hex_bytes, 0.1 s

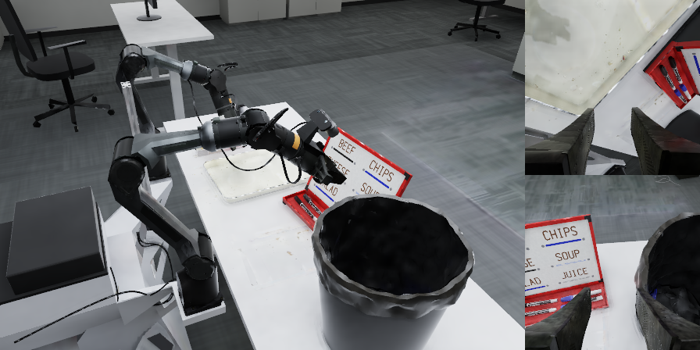R 156 512 783, 76 61 22, 27 1 -96, 45. L -85 683 1211, 33 86 -38, 87 -44 -24, 35. Camera 840, 0 55 83, 100 1 0

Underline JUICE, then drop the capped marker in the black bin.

8038088048008008008C6800800800800800800A33
